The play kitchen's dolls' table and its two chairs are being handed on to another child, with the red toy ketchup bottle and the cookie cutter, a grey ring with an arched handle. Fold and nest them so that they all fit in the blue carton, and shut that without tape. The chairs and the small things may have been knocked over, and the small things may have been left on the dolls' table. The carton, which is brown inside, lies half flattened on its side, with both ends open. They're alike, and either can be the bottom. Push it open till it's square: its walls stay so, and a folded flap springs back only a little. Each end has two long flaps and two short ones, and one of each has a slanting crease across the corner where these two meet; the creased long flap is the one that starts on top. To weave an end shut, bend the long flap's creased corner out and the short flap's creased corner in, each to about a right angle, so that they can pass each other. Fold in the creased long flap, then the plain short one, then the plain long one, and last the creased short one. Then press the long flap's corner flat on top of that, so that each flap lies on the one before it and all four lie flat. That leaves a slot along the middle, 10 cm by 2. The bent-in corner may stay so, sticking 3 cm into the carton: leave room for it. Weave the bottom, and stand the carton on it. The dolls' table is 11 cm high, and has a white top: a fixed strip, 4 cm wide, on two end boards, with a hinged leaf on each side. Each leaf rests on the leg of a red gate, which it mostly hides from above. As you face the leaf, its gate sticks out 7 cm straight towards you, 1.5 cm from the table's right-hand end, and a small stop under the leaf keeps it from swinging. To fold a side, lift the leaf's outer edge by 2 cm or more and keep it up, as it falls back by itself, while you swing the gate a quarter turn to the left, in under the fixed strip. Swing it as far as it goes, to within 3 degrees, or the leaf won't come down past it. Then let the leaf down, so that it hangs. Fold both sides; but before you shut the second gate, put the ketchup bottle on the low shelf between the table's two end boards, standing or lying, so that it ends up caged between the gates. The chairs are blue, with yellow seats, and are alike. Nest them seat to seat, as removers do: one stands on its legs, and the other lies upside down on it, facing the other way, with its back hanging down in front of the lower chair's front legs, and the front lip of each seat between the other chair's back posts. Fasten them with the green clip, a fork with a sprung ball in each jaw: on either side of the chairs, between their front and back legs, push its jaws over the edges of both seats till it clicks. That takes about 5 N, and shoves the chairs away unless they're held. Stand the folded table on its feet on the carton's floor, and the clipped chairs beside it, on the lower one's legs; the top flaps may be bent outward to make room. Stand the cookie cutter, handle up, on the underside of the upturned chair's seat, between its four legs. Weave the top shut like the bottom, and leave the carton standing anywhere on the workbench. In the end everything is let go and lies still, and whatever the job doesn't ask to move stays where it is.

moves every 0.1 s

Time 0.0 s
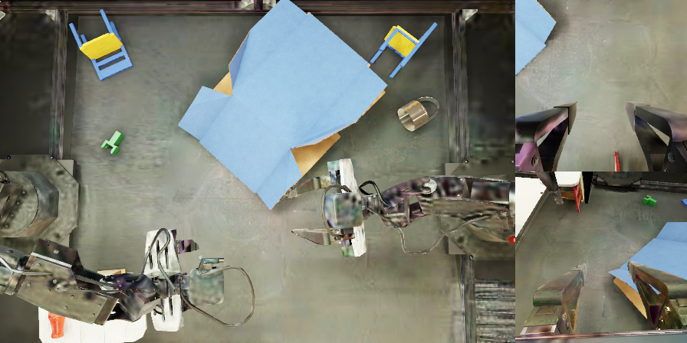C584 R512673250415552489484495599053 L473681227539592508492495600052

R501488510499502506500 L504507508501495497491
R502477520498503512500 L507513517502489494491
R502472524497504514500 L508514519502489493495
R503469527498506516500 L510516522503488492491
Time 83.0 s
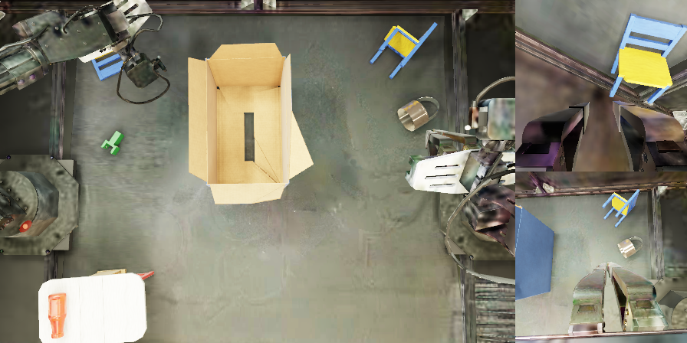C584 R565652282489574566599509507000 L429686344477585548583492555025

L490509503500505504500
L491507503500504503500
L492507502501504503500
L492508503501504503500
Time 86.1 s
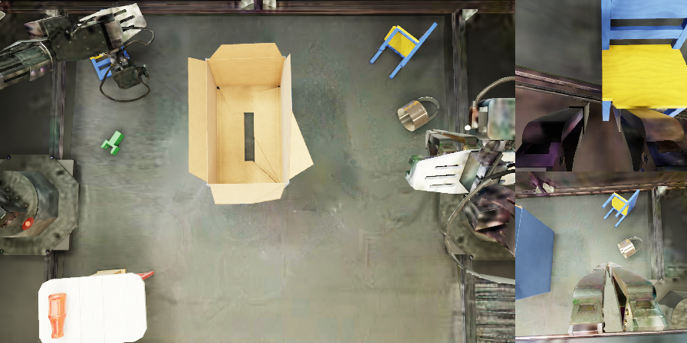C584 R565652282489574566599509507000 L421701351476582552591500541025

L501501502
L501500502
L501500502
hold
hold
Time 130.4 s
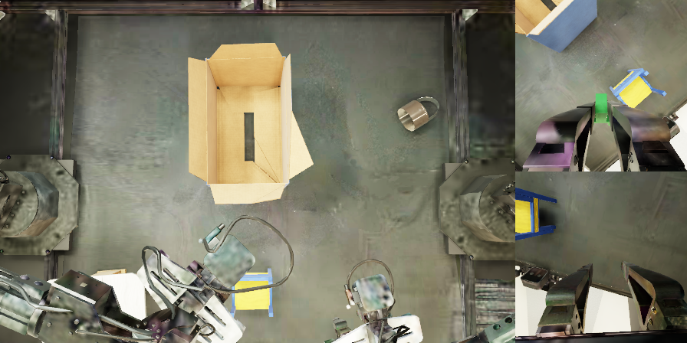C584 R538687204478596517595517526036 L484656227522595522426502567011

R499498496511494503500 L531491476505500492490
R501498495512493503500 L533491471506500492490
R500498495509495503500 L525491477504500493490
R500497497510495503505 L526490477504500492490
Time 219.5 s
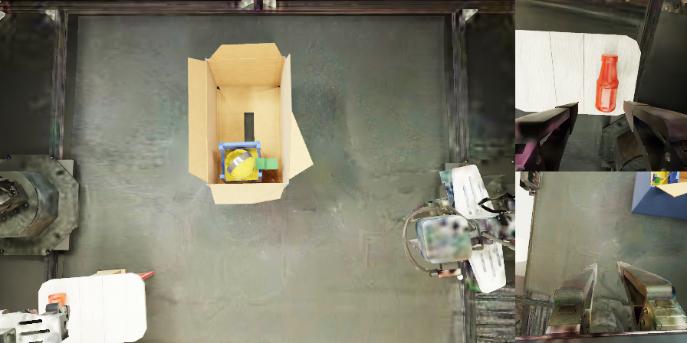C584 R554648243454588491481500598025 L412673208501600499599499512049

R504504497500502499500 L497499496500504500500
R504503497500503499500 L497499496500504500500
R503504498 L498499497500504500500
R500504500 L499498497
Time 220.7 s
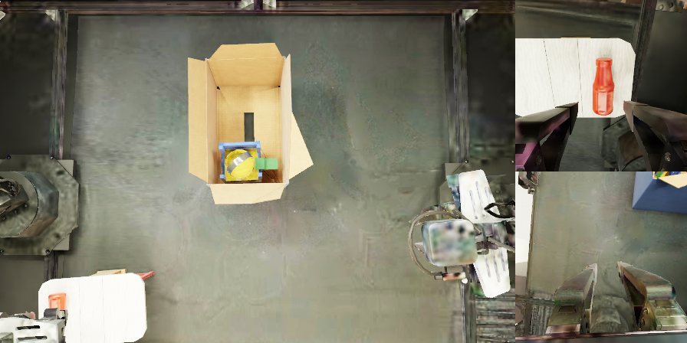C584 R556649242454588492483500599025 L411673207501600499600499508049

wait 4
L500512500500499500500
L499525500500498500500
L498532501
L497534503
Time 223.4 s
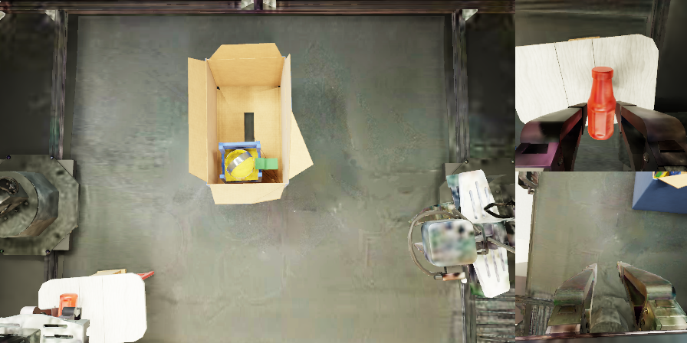C584 R556649242454588492483500599025 L419678207499600501600501496027

L534493495498508499490
L534494494498508499490
L538494493498511499490
L545494494498512499490
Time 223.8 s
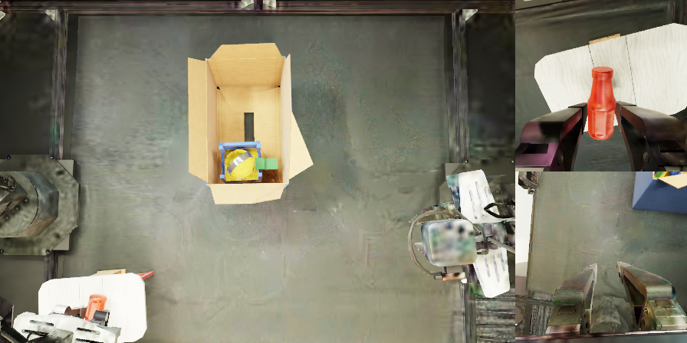C584 R556649242454588492483500599025 L431678207499600501598501482027

L535493496498507498490
L534493495498508498490
L539493494498511498490
L546494496499512499490
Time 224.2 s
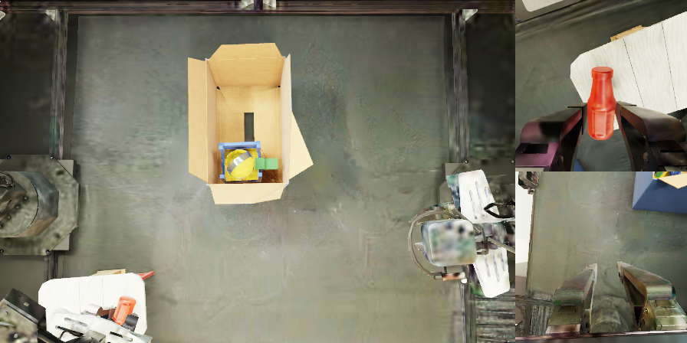C584 R556649242454588492483500599025 L443678206499600501595501469027

L536493497499508499490
L535493497499508498490
L539493496498511498490
L545493496498512498490
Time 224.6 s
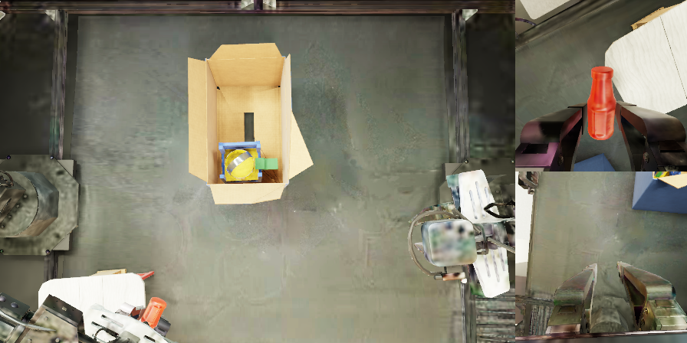C584 R556649242454588492483500599025 L455679206499600502590501456027

L534492498499508498490
L534496497499509498490
L537500496499512498490
L543502497498513499490
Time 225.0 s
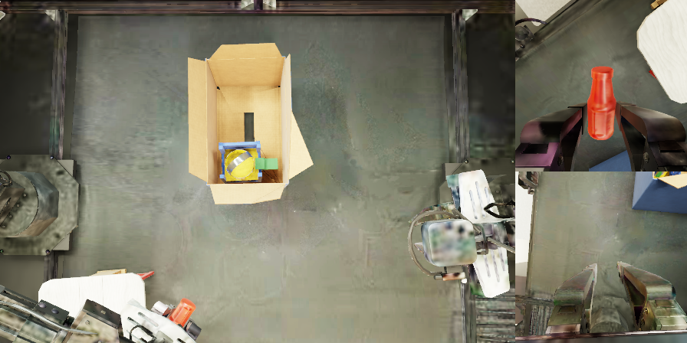C584 R556649242454588492483500599025 L467681205499600502583502444027

L542507498498513498490
L540512498498513498490
L539515497498514498490
L536518497498514498490
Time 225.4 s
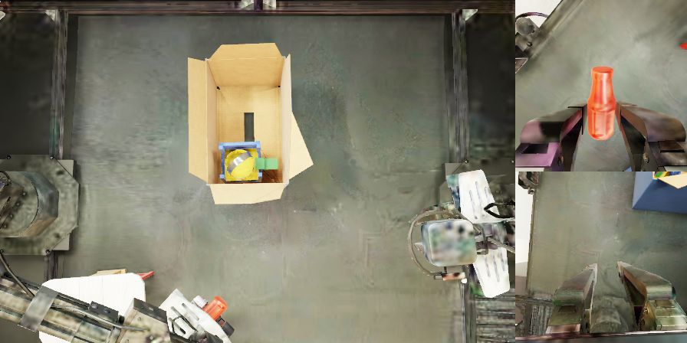C584 R556649242454588492483500599025 L479689205498600502571503430027

L533521498498513498490
L530521497498512497490
L524513497498508497490
L522509498498507497490
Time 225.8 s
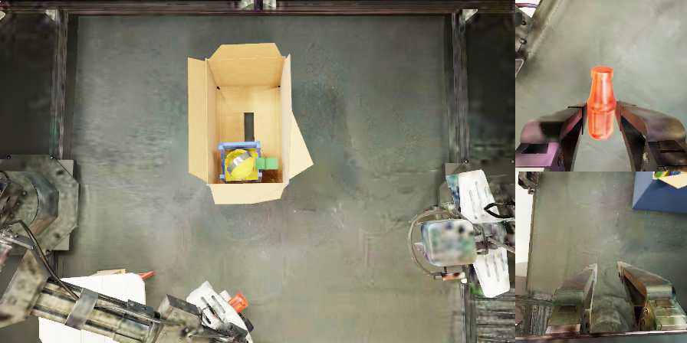C584 R556649242454588492483500599025 L486700205498600502560503420027

L520506499499507497490
L520505499499506497490
L518502499499505497490
L516499499498504497490
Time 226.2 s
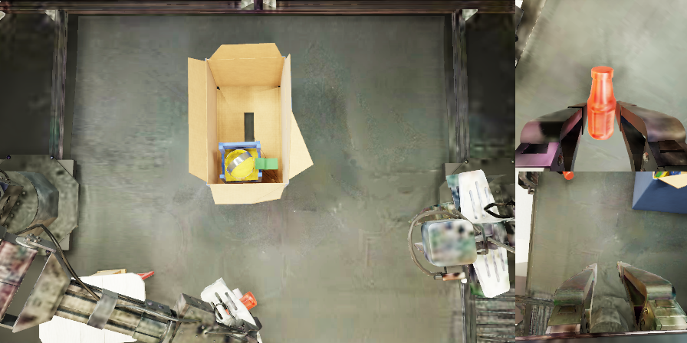C584 R556649242454588492483500599025 L490705204498600503553503416027

L514497499498503497490
L514495499498502497490
L513494498498502497490
L512495499498502498490
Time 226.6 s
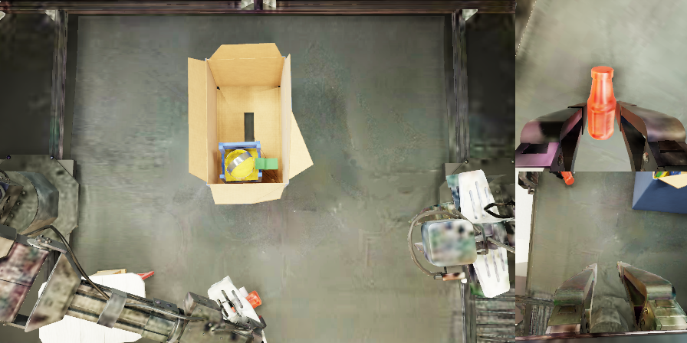C584 R556649242454588492483500599025 L492708204499600502550503414027

L512495498498503498490
L511493499498502497490
L510490499498500497490
L508488499499500497490
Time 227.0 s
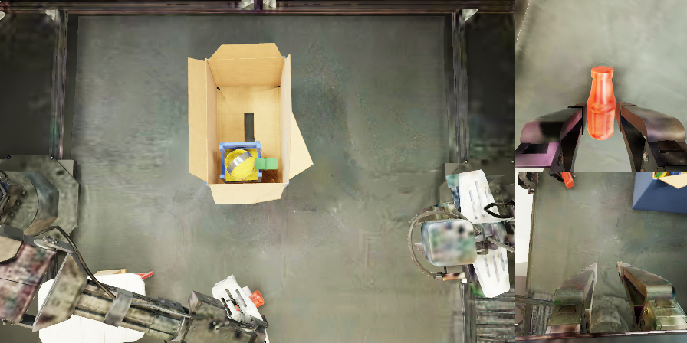C584 R556649242454588492483500599025 L494710204499600502548503412027

L508488499
L507488499
L507487499
L506489499
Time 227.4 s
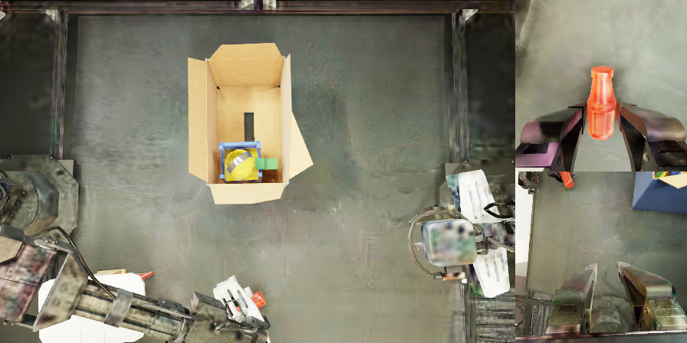C584 R556649242454588492483500599025 L494709204500600502548502412027

L504491500
L503492500
L502493499
L502495500
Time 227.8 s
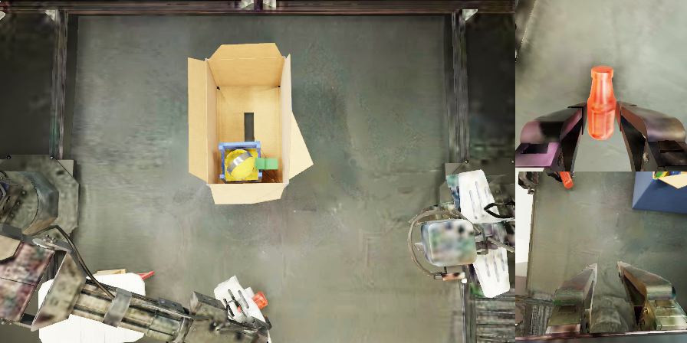C584 R556649242454588492483500599025 L495707204501600502548501412027

L501497500
hold
hold
hold
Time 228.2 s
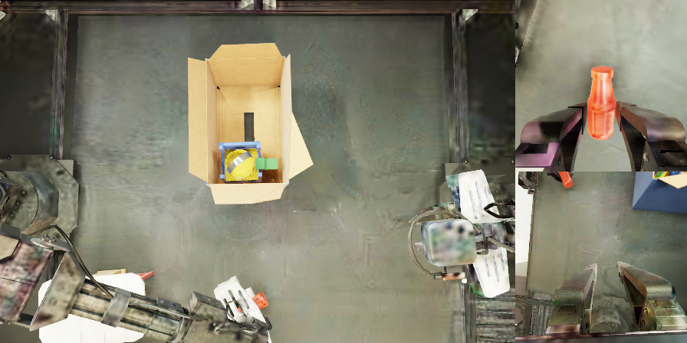C584 R556649242454588492483500599025 L495707204501600501548501412027

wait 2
L499504500
L499507500
L500510500
L498512500
L497515501
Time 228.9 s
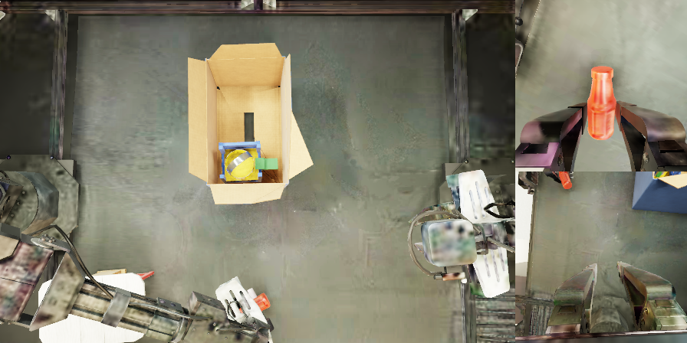C584 R556649242454588492483500599025 L497707204503600500548499412027

L496516502
L494515502501500503490
L493515503501500503490
L493514503501500503490
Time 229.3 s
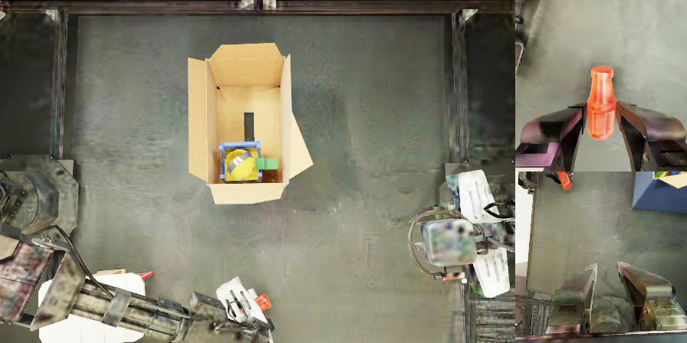C584 R556649242454588492483500599025 L497707203504600500548498412027

L493514503501499503490
L494513502501499503490
L495511502501499503490
L496507501
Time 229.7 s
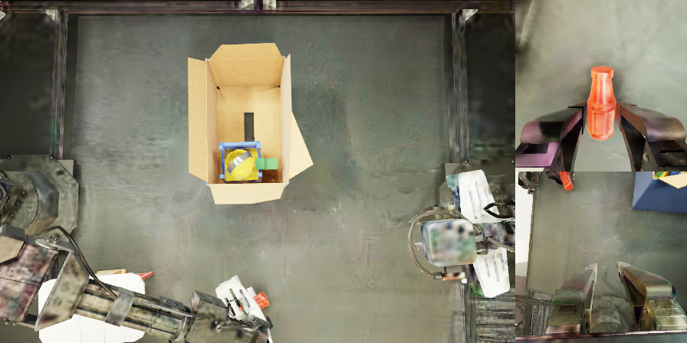C584 R556649242454588492483500599025 L496710204502600501548500412027

L498504501
L499502501
L499502501
L499502501
L499502501
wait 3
L500501501500500500524
L500501501500500500524
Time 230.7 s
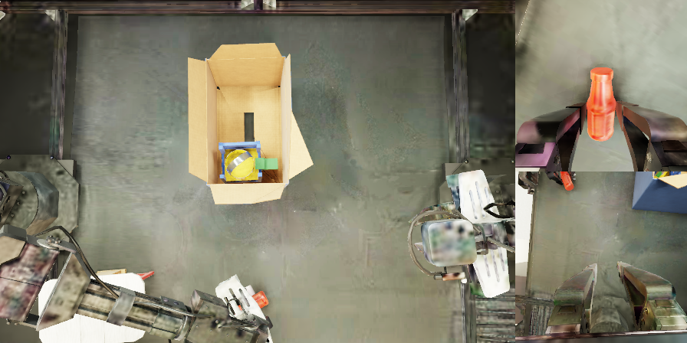C584 R556649242454588492483500599025 L495711204501600501549501413039

L500500500500501500519
L501497499
L501498500
L501498500
L501497499
L501498500
L500498500
L501483500
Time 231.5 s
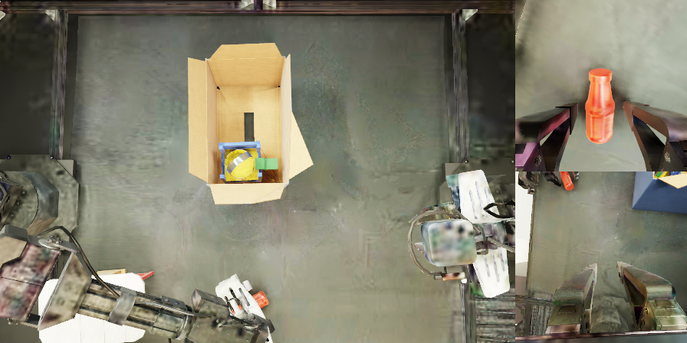C584 R556649242454588492483500599025 L495711204500600501549501413049

L501468500500499499500
L502464498
R486505497504494504500 L499461501497492497500
R472509492507488508500 L493463504495485497500
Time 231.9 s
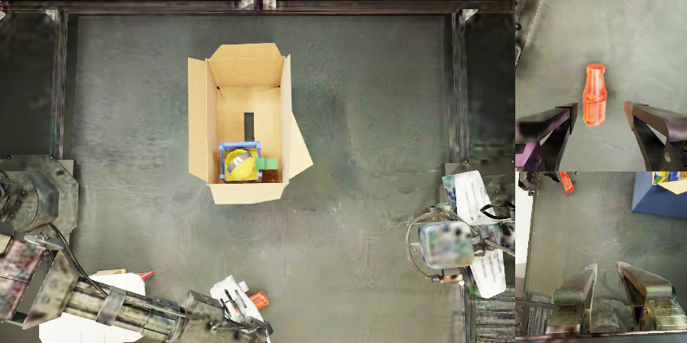C584 R553650242451587492480497598025 L494702205500600501553501415049

R476509493506489506500 L494472504495487497500
R476513492507489506500 L491479506496486498500
R471516492508487507500 L488481507495483498500
R477514493507489506500 L491483505495486498500
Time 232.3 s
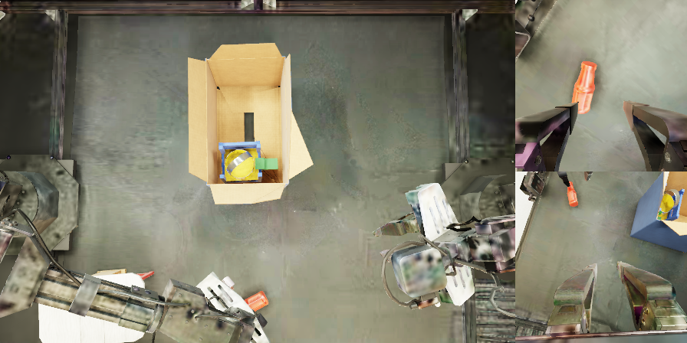C584 R542653238445583492466487593025 L490696208501600496568496426049

R475514493507489506500 L490484506495485498500
R471515492509488508500 L488483507495483498500
R476513493507490506500 L490485504496486498500
R476513491507489507500 L489485505495486498500
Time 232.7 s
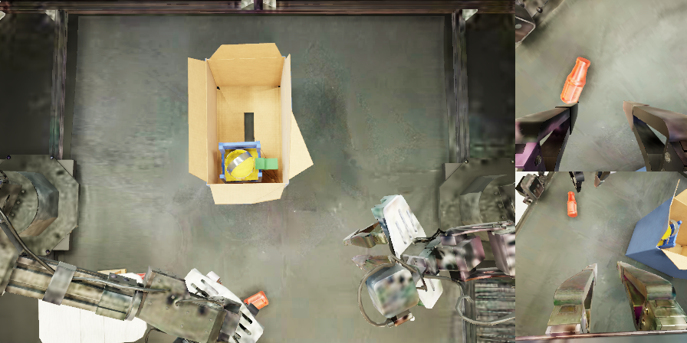C584 R532657235439579491456475586025 L486692211503600492579493440049

R471515491509488508500 L487485506495483498500
R476512493507490507500 L490485505495485498500
R475512492507489507500 L490485506495485498500
R471513492509488509500 L488485507495483498500
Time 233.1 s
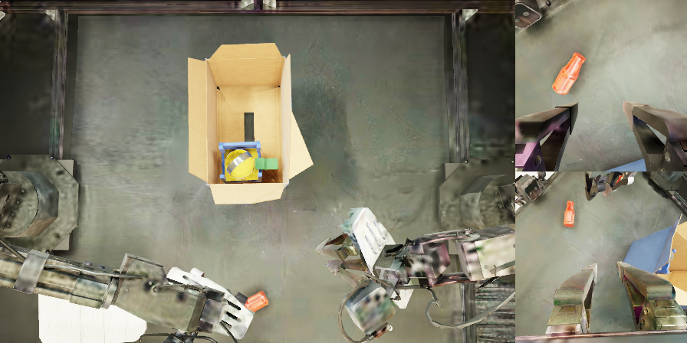C584 R522661232433574490447463576025 L481688214507599488589489456049

R475511493507491508500 L490487506496485499500
R474511492507490508505 L490487506495485499500
R470511490508488509505 L488486506495483499500
R475508492507490508500 L490488505496486498500
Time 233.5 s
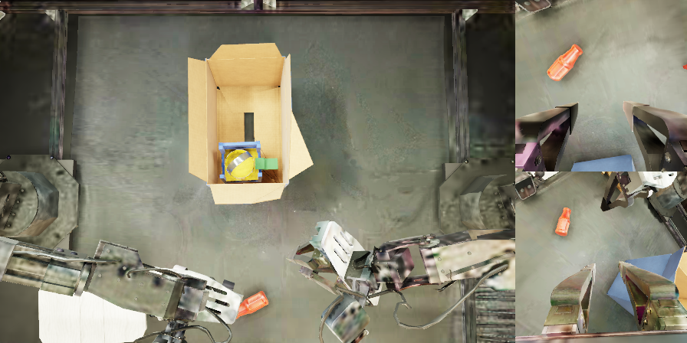C584 R512667229429569487441451563029 L477683217510598485596486475049

R472504492506491510500 L489487505495485498500
R466504492507489512500 L488487506495483498500
R471503493506491511500 L490488506495486499500
R470502494506492511500 L490488506495485499500
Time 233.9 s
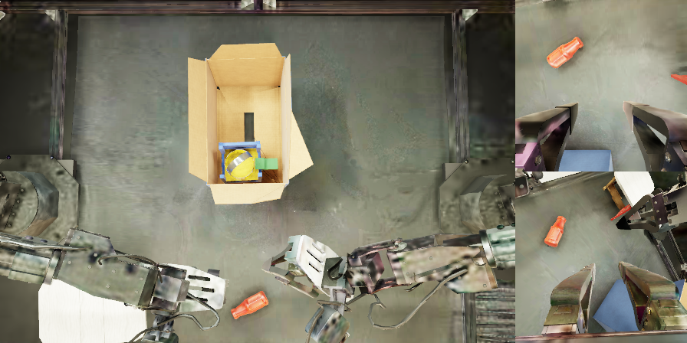C584 R502671225424562483439439550030 L473679220515597482598484493049

R466503493507491513500 L488487507495483499500
R471501495505492511500 L491489505496485499500
R470501495506492512500 L490489506495485499500
R466502494508491514500 L488488507495483499500
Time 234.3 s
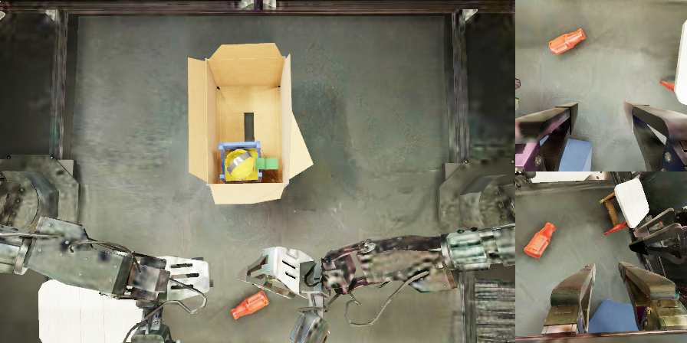C584 R492675221419555478441427535030 L469675223519596481598483513049

R472500495505494512500 L491490506496486499500
R470499496504495513500 L491490506496485499500
R466499494505493515500 L489489508495482499500
R472498497504495513500 L491490507496486499500
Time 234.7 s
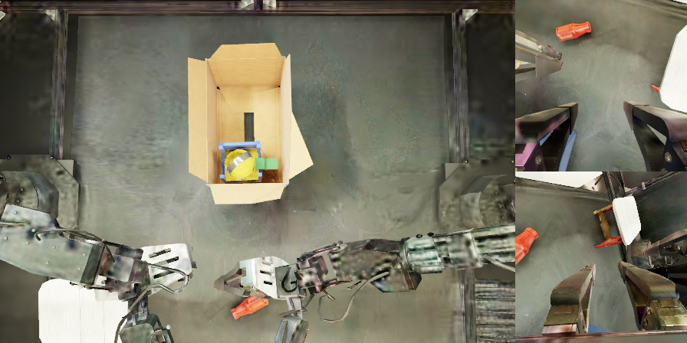C584 R481679217415545473449417524030 L464671226524595480593483532049

R471498497505495514500 L490490507496485499500
R467499495506493516500 L488489508495482499500
R473496497504495513500 L491491506496486499500
R472496498504495515505 L491491507496486499500
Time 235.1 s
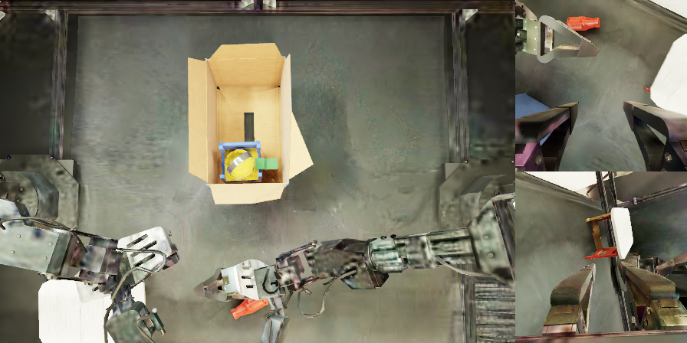C584 R472683214411534469460409514031 L460666229530593480585484550049

R467497495506494518505 L488490509495482500500
R475494497504495514500 L491492507497486500500
R474493498503495515500 L491492508497486500500
R468494496504494519500 L488490509495482500500
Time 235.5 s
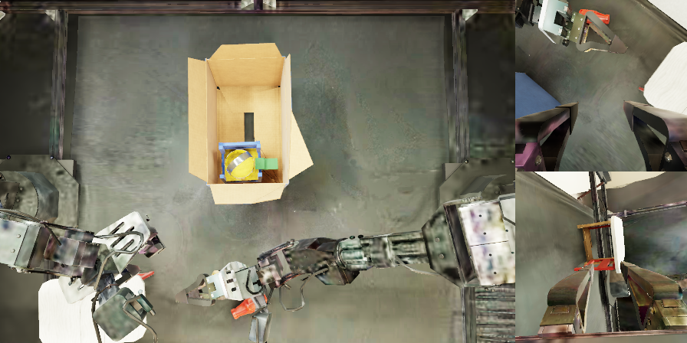C584 R462687211410522463475403505034 L456662232534592481574486566049

R464495495505494523500 L485487511494479500500
R464495495505494524500 L485486512494478500500
R477489498502497517500 L485487512495478500500
R489485502500499509500 L485487512495478500500
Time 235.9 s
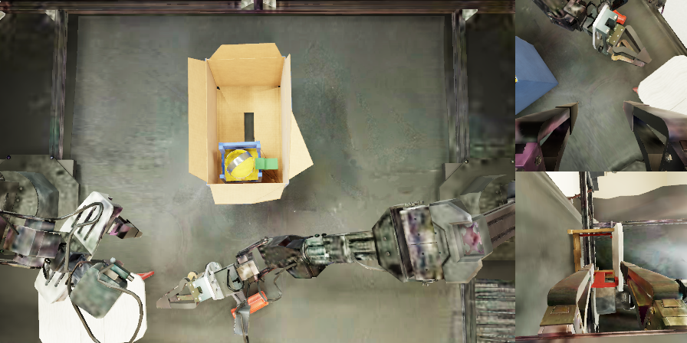C584 R453691208410505457495400498034 L450656237541590484552491585049

R495481503499500505500 L491493507497486500500
R497481504499501504500 L493494507497488500500
R497481505499501503500 L493494507497487501500
R498482505499501503500 L492493507497487501500
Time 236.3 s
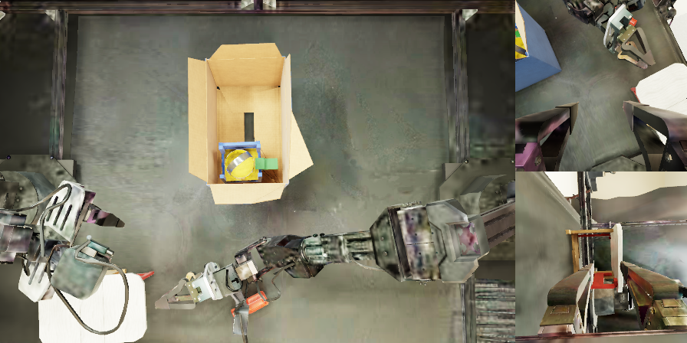C584 R452691208410504457496400498034 L445653239544589487537495593049

R498482504499501503500 L496496504498492501500
R498484503 L498497503499493501500
R499488502 L499497503499492501500
R500494501 L498497503498493500500
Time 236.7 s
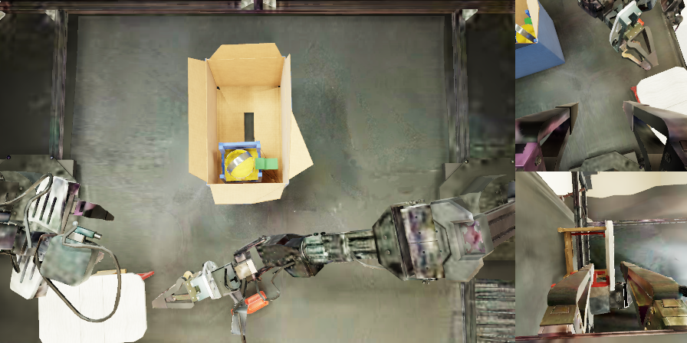C584 R452688209410502457498400499034 L443651241545589490527497596049

R500497500 L498497502498494500500
L499497502498493501500
L499498503499492502500
L501498502500495501500
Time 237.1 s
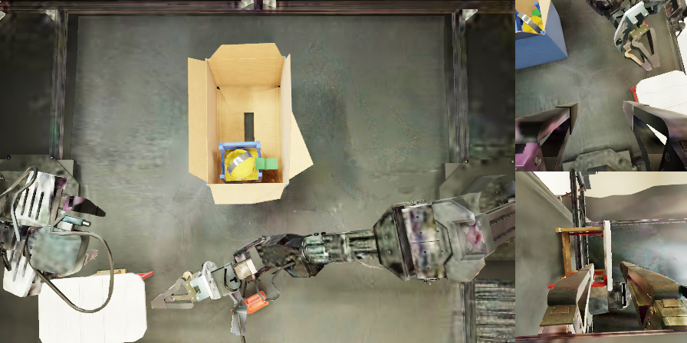C584 R452687209409501458499400499034 L441650243546588491519500598049

L503499500
L504499498
L504500498
L505500498
L505500498
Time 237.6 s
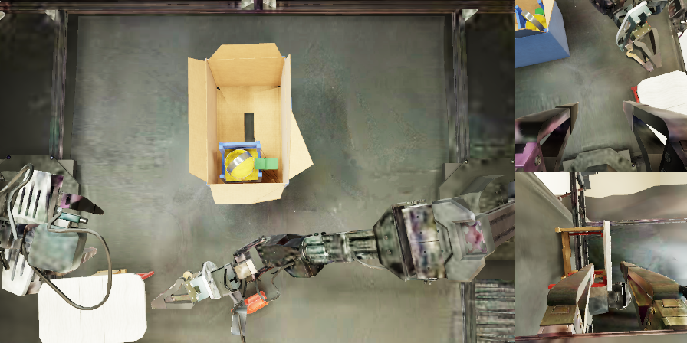C584 R452687209409501458499400499034 L441649243546588492518499598049

L504499497
L504498498
L503499499
L502498500
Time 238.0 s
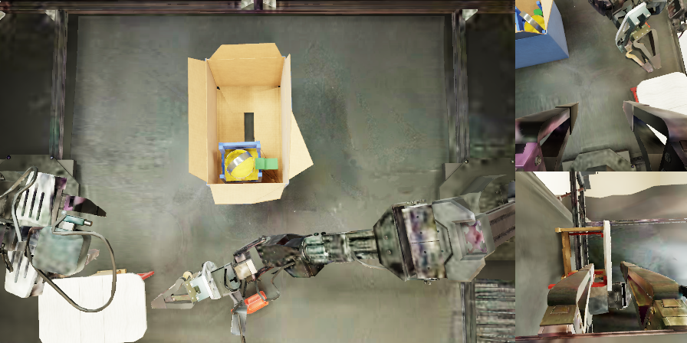C584 R452687209409501458499400499034 L441649243546589492518499598049

hold
hold
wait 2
R487498498
R475496495499501499500
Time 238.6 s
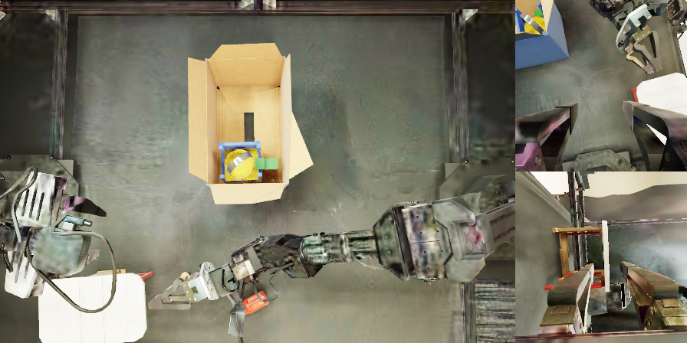C584 R449685209409501458499400500034 L442649243546588492518499598049

R469499492
R471506490
R483507490
R493507491
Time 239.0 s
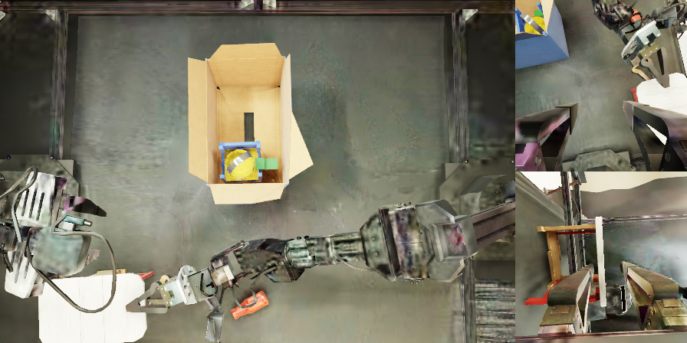C584 R441684208409501460499400500034 L442649243546588492518499598049

R498507492
R499508493
R499508494
R500505494
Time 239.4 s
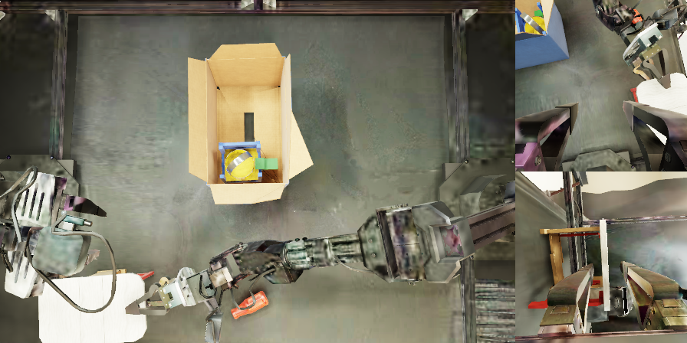C584 R441685206409502459498400500034 L442649243546588492518499598049

R500503497501499500466
R500501499500500500466
R500501500500500500480
R500501501500500500494
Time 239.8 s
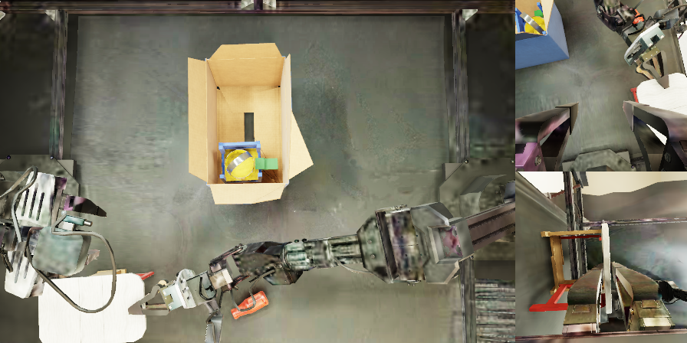C584 R441685206409501458498400500007 L442649243546588492518499598049

R500501501500500500494
R500501501500500500494
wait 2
R500483501
R501465501
R518457502500506500494
R535451503500511502494
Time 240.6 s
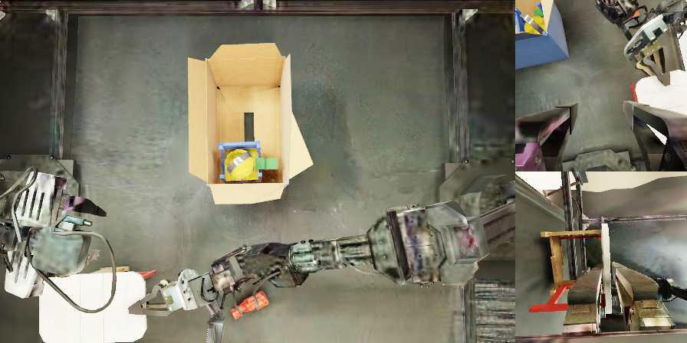C584 R444680207407504463496400499007 L442649243546588492518499598049

R543457500500512503494
R544465497499511503494
R541472499499511502494
R540473503499512502494
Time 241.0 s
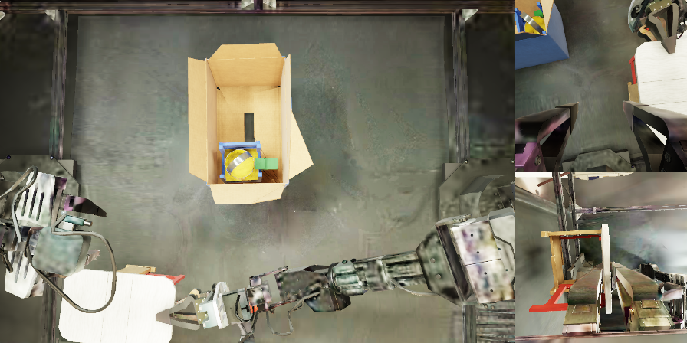C584 R458672207403504476496400499007 L442649243546588492518499598049

R541475504499512502494
R541476503499511503494
R541477502499511503494
R543481503500512502494
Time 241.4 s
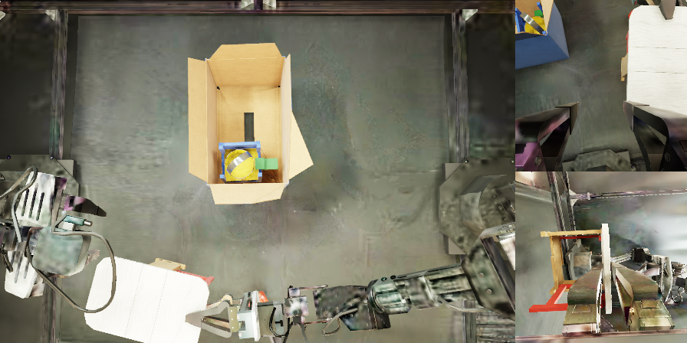C584 R471667208401503490497400500007 L442649243546588492518499598049

R542483503500512502494
R543488503500512502494
R544493503500512501494
R543495504501512501494
